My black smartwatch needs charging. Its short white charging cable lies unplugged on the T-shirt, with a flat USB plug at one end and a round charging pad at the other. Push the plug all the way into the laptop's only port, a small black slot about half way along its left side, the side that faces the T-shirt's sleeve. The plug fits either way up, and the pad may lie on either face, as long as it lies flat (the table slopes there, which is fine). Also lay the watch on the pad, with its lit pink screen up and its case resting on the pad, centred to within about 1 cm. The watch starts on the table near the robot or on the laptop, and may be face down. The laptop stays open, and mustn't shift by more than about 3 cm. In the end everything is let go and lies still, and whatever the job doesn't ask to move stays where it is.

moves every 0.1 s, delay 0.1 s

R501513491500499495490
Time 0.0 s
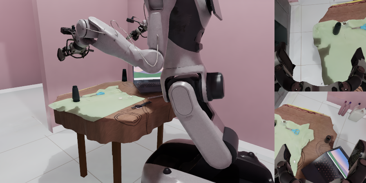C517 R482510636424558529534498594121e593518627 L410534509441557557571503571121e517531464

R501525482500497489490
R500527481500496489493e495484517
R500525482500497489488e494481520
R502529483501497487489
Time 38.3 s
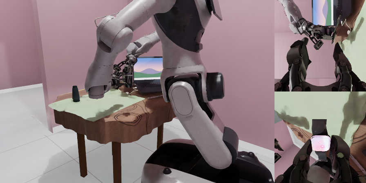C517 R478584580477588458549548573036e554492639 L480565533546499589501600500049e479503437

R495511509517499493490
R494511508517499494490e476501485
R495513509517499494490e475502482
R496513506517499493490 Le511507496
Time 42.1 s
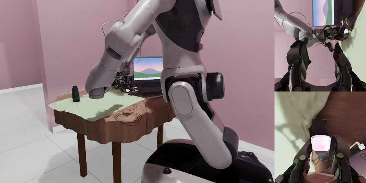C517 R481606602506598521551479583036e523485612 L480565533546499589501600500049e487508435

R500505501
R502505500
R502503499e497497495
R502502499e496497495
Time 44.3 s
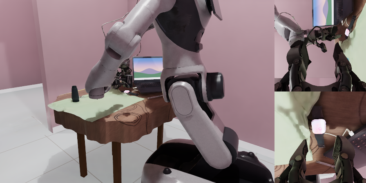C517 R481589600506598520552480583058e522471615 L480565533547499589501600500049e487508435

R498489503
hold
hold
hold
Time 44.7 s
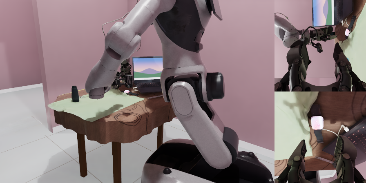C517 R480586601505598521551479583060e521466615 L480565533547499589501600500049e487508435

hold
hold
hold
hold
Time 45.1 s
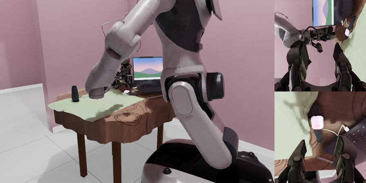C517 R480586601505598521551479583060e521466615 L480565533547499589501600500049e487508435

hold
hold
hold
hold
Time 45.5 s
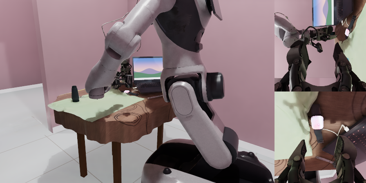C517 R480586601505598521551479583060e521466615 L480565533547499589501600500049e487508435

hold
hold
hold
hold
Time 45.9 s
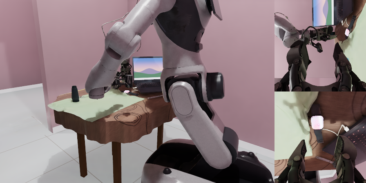C517 R480586601505598521551479583060e521466615 L480565533547499589501600500049e487508435

done
